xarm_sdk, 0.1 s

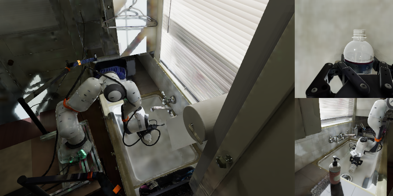R 496 -42 -149, 16 -12 -98, -99 -4 -15, 63. Camera 132 -757 1091, 33 64 -70, 89 -46 0
arm.set_servo_cartesian([495.5, -41.6, -148.8, -171.1, -7.4, -88.9])
arm.set_gripper_position(607)

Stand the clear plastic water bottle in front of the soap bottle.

arm.set_servo_cartesian([492.6, -42.6, -148.6, -171.4, -7.8, -88.9])
arm.set_gripper_position(604)
